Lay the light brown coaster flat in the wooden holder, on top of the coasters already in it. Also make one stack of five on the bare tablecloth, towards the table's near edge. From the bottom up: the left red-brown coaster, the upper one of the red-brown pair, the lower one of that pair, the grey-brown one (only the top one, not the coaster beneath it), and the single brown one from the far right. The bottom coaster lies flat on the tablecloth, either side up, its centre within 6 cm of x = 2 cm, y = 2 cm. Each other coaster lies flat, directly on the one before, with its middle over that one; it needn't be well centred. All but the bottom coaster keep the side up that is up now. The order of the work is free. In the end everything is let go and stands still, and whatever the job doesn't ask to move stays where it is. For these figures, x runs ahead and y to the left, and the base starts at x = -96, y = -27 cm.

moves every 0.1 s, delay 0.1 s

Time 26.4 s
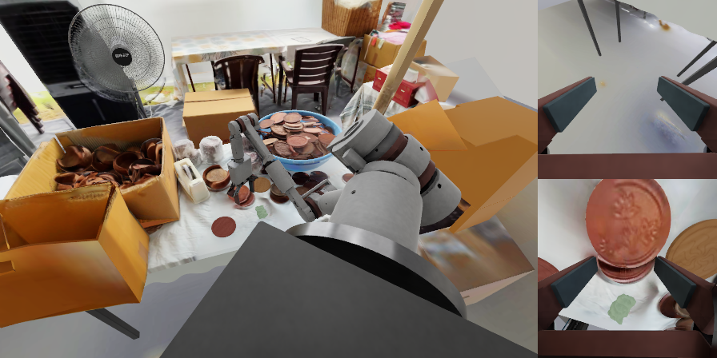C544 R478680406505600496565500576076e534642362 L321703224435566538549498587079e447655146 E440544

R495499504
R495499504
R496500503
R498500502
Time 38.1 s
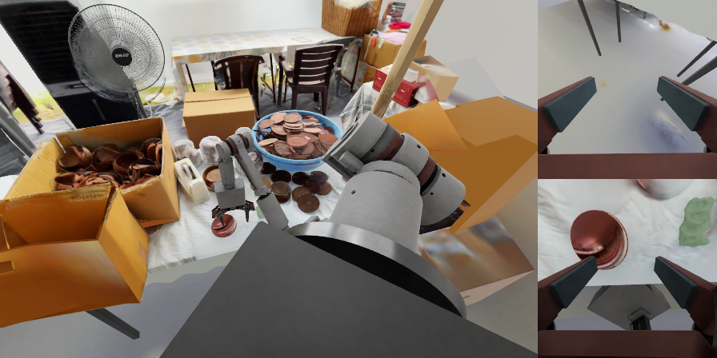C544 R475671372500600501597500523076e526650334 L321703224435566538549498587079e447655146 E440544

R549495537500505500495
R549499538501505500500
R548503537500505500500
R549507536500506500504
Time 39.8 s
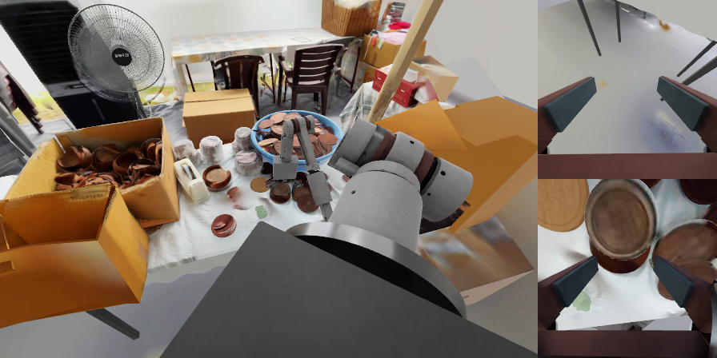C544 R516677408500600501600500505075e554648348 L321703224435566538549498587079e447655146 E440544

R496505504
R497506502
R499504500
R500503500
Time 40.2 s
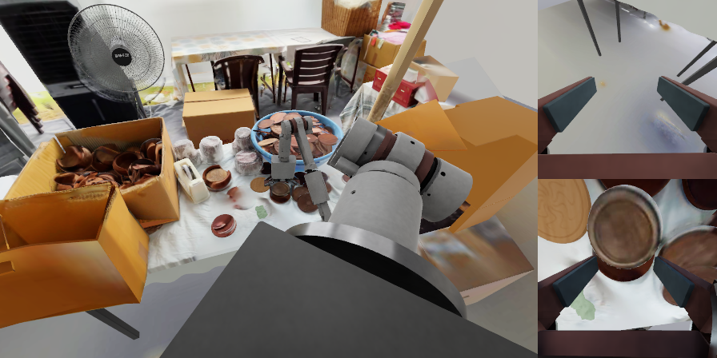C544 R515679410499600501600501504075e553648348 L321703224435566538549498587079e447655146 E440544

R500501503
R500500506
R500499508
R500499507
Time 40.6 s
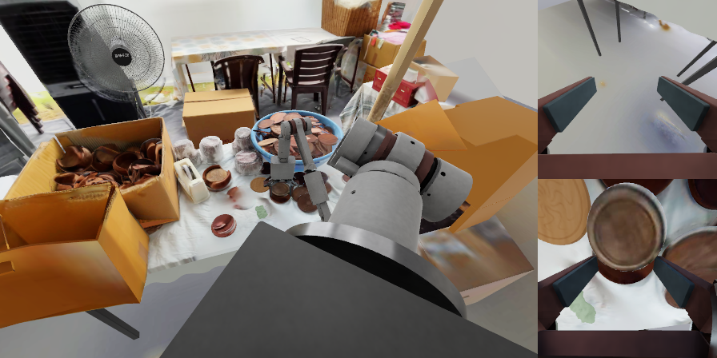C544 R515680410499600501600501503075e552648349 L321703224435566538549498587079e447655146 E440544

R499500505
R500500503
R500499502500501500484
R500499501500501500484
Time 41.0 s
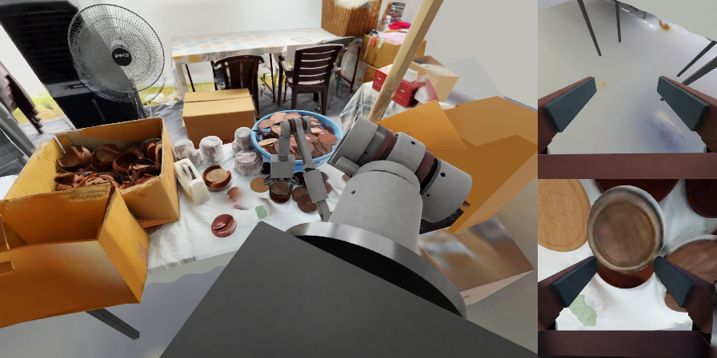C544 R514680412499600501600501503075e552648350 L321703224435566538549498587079e447655146 E440544

R500500500500500500486
R500500500500500500486
R500499500500500500486
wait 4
R498492499
R496485497
R485482488500502500490
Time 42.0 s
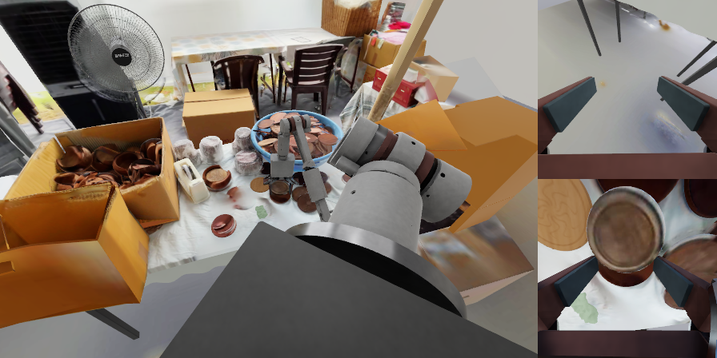C544 R514679412499600500600501503074e550648351 L321703224435566538549498587079e447655146 E440544

R474481478500503500490
R465484472501504501490
R460488466500504501490
R457492462500503500490
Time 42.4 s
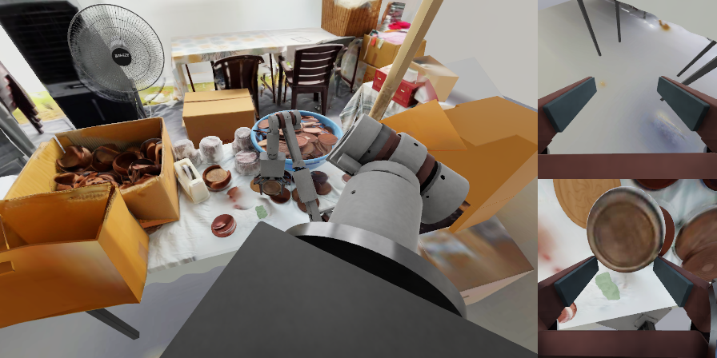C544 R503671402500600500600500497074e542648349 L321703224435566538549498587079e447655146 E440544

R457495462500504500490
R457498462500504501490
R458500463500504501490
R458502463499504500490
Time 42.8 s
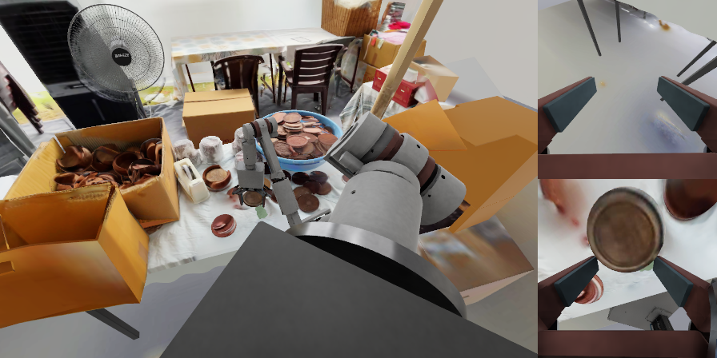C544 R485670387500600501599500489074e528649341 L321703224435566538549498587079e447655146 E440544

R458504463499504500490
R464505468
R470507473500501500490
R484504485
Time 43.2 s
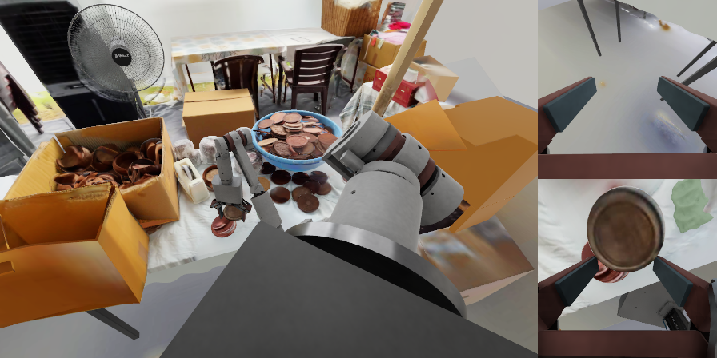C544 R469671373499600501599501484074e518649330 L321703224435566538549498587079e447655146 E440544

R496500495
hold
hold
R493503493
R485506487
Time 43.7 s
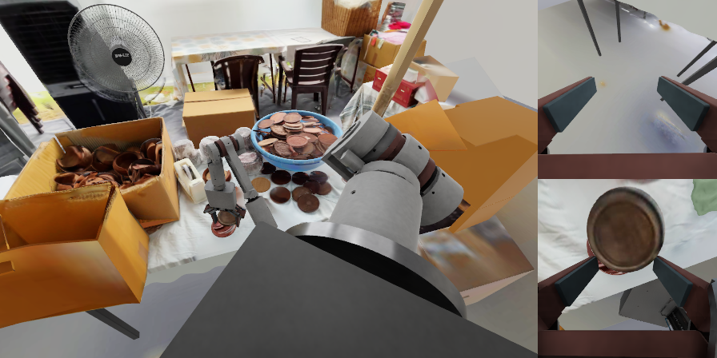C544 R466672369499600501599501484074e515649326 L321703224435566538549498587079e447655146 E440544

R486506488
R489507490
R494507494
R498507497
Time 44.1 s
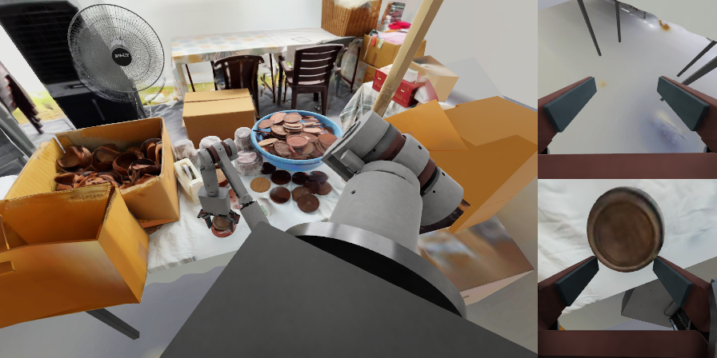C544 R460675366499600501599501483074e514648323 L321703224435566538549498587079e447655146 E440544

R499504499500501500514
R500501499500500500505
hold
hold
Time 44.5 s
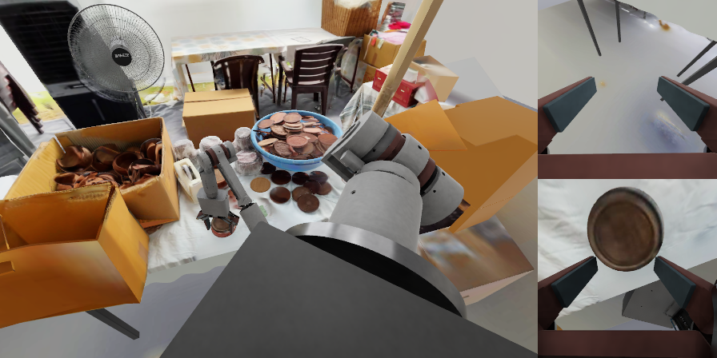C544 R460676365499600501599501483076e514649322 L321703224435566538549498587079e447655146 E440544

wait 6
R503493499
R506487497
R520483507500501500500
R534482516
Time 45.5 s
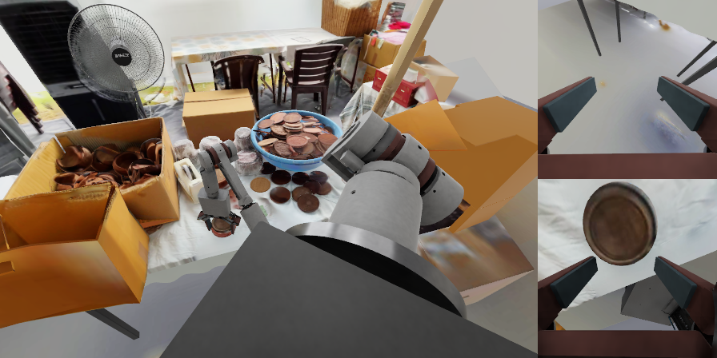C544 R463674364500600500599500484076e515649323 L321703224435566538548498587079e447655146 E440544

R545484522500503500500
R550485524500503500500
R552488526501503500500
R553491526501503500500
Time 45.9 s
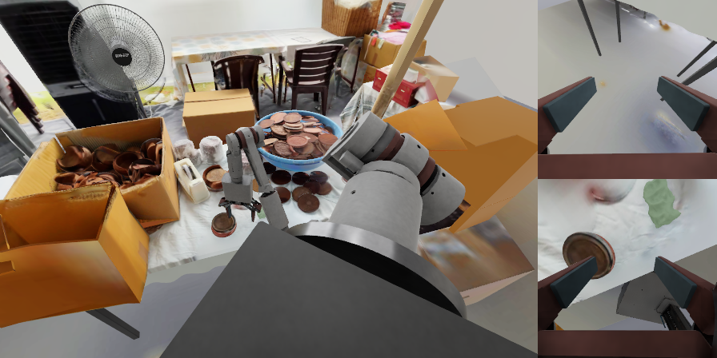C544 R481667373500600500598500481076e523650332 L321703224435566538549498587079e447655146 E440544

R554494526
R554495526500503500500
R554497525500504500500
R555498525500503500500e545497516
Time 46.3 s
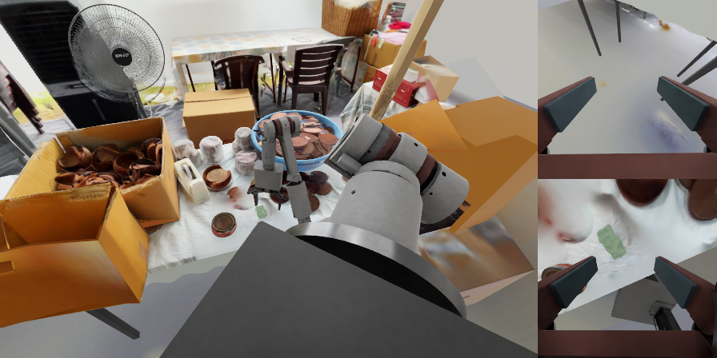C544 R504664383499600500597501478076e538650340 L321703224435566538549498587079e447655146 E440544

R555499525500503499500e547496514
R555500526501503499500
R555502524500503500500
R555504523
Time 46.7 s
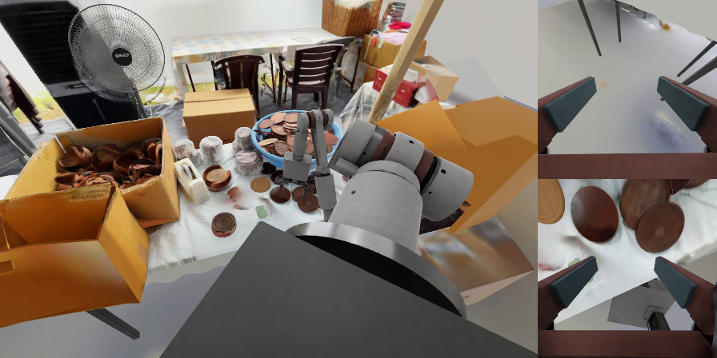C544 R528664394499600501597501475076e556649345 L321703224435566538549498587079e447655146 E440544

R554505524500503499500
R555506524500503499500
R554507523500503500495e539489499
R554508522500503500495e537488498
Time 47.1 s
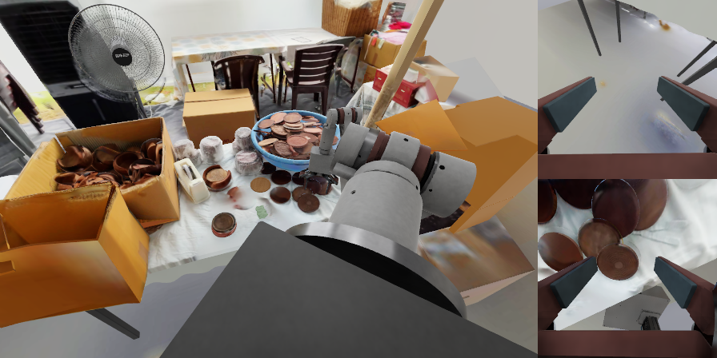C544 R551667405500600501596501472076e571646345 L321703224435566538549498587079e447655146 E440544

R555511522
R553513523500503500500
R552515522499503500504
R551517522499503499500
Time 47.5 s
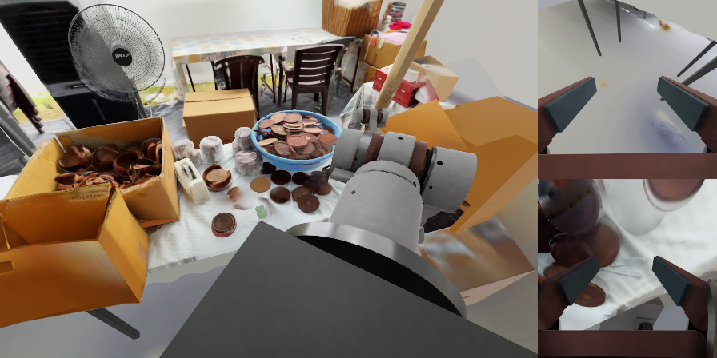C544 R574672415500600501595501469073e584642345 L321703224435566538549498587079e447655146 E440544

R544516518
R536515514
R521510513
R508505512
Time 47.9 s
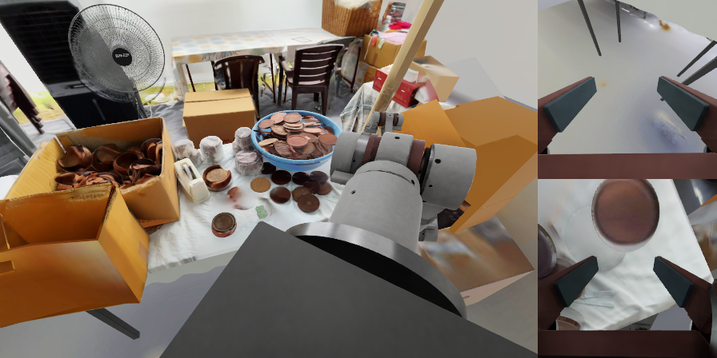C544 R591679423500600500594500466075e591638345 L321703224435566538549498587079e447655146 E440544

R502502507
R501500501
hold
hold
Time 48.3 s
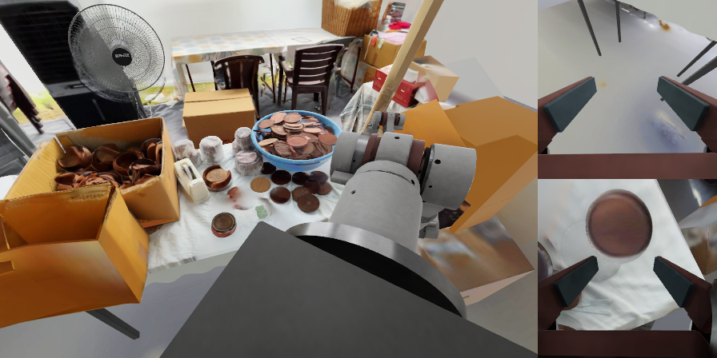C544 R593680425500600500594500466075e591637347 L321703224435566538549498587079e447655146 E440544

R498501503
R496503505501500501500
R496504504
R497505502
R499504502
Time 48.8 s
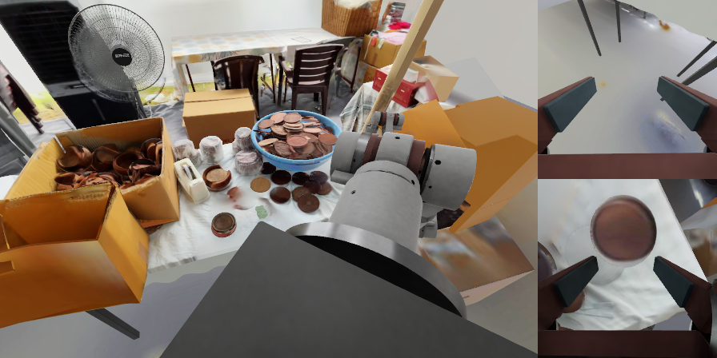C544 R592681427500600501594501466075e591637348 L321703224435566538549498587079e447655146 E440544

R499503501
R501501503
R502500506
R502499507
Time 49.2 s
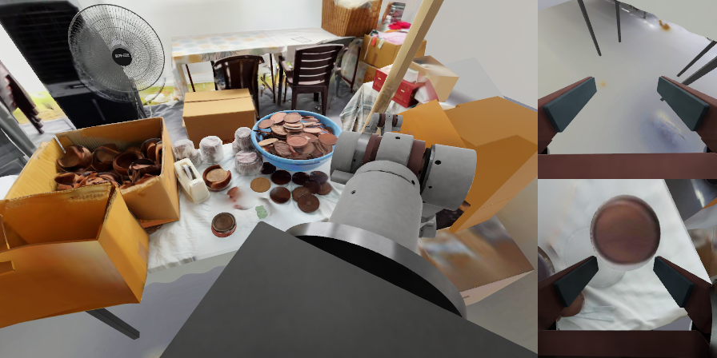C544 R592682428499600501594501466075e590637348 L321703224435566538549498587079e447655146 E440544

R502499507
R502499505
R501500503
R500500502500500500484
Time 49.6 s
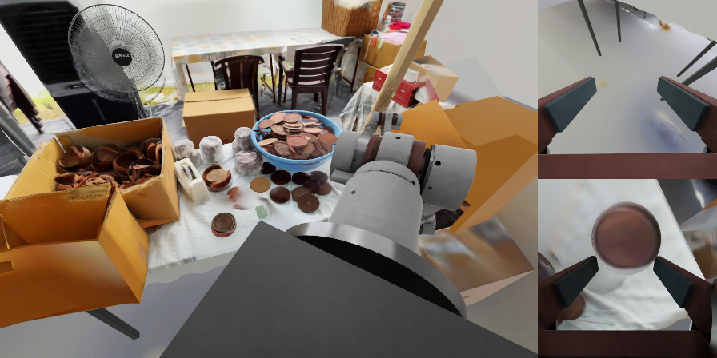C544 R592682430499600501594501466075e590637350 L321703224435566538549498587079e447655146 E440544

R500499500500500500484
R500499500500500500486
R500500500500500500486
R500500500500500500486
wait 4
R498491497
R495483494
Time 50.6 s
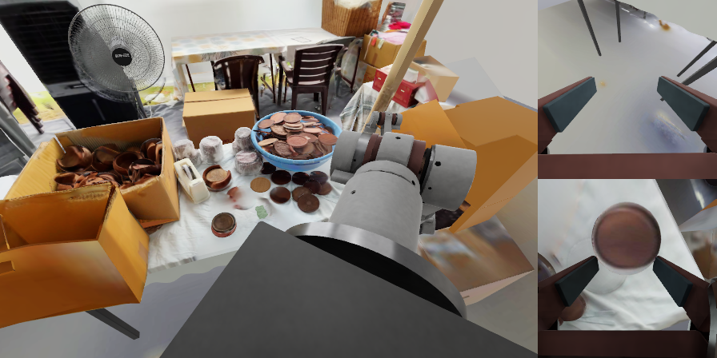C544 R592682430499600500594501466074e590637350 L321703224435566538549498587079e447655146 E440544

R483479481
R472478469
R462480467500501500490
R454481467
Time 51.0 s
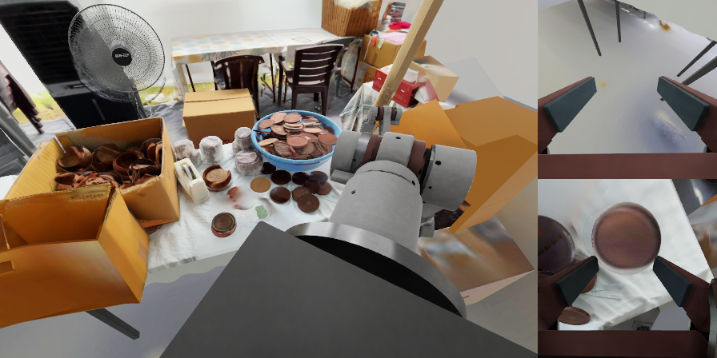C544 R584673421500600500594500465074e588639348 L321703224435566538549498587079e447655146 E440544

R449485470501501500490
R447488472
R445491474
R444493476500501500490
